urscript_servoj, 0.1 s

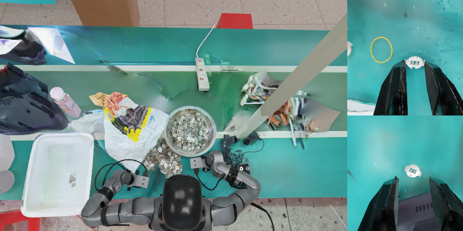R joints -40 -51 53 -29 -15 56 72, 203 -116 34, -4 17 -98, 99 14 -2, 32. L joints 20 81 -12 -24 -1 1 -51, 108 189 12, -7 -43 -90, -99 14 1, 20. Camera 26 46 1149, 37 0 -93, 4 -100 2
servoj([-0.7066, -0.8898, 0.9261, -0.5034, -0.2687, 0.9759, 1.2530]) # right
rq_move(153) # right
servoj([0.3519, 1.4070, -0.2025, -0.4149, -0.0123, 0.0088, -0.8832]) # left
rq_move(191) # left

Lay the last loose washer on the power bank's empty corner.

servoj([-0.6925, -0.8848, 0.9287, -0.4842, -0.2687, 0.9484, 1.2307]) # right
servoj([0.3887, 1.4307, -0.1664, -0.4352, -0.0342, 0.0125, -0.8718]) # left
rq_move(255) # left
